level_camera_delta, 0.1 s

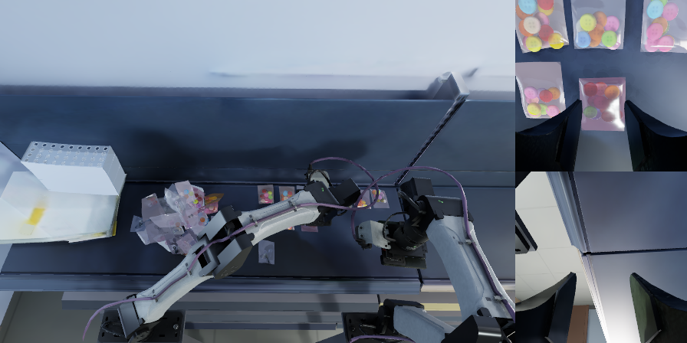R 394 783 247, 0 100 -1, 10 1 100, 57. L 174 868 381, 1 88 48, 100 0 -1, 45. Camera 898, 2 85 53, 100 -2 0

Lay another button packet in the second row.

R500500500500500500499 L499506506505499502497
